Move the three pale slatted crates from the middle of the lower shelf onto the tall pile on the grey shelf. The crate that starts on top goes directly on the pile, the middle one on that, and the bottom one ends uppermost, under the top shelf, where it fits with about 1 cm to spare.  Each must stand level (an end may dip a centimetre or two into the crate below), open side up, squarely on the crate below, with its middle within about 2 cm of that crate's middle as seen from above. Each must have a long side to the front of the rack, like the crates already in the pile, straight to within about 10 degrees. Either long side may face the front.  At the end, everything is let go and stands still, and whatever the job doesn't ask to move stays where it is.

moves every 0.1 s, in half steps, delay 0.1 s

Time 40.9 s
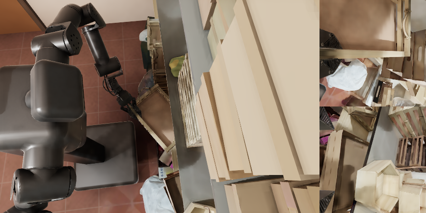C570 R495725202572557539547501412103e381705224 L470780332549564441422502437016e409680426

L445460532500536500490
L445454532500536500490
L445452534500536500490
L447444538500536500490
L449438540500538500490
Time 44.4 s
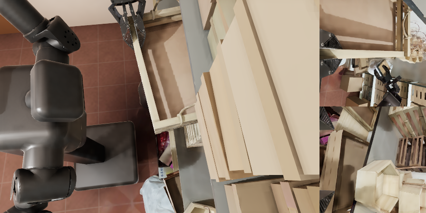C570 R495725202572557539547501412103e381705224 L485624340520565427403502475016e386578384

L568494473498486500490
L549498482498490502490
L543496483498492500490e533498514
L543494485498492500490e531500520
L537488483496494498490
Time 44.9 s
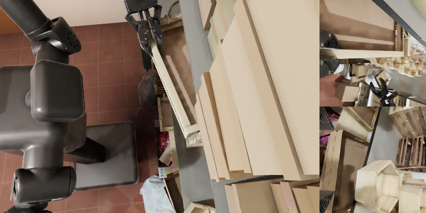C570 R495725202572557539547501412103e381705224 L499625335528565430406502465016e395575383

L531490486496494500490
L527492490
L523492490498496498490e517502511
L519492491e513504517
L515488491494498498490
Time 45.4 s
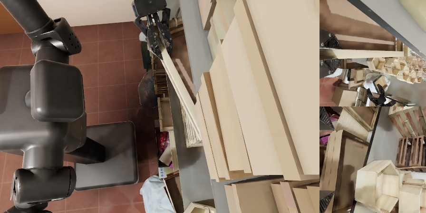C570 R495725202572557539547501412103e381705224 L505625333531565431408502461016e400575384

L517488493
L517488493
L517488491498498500490
L513490493
L506490494e503504512
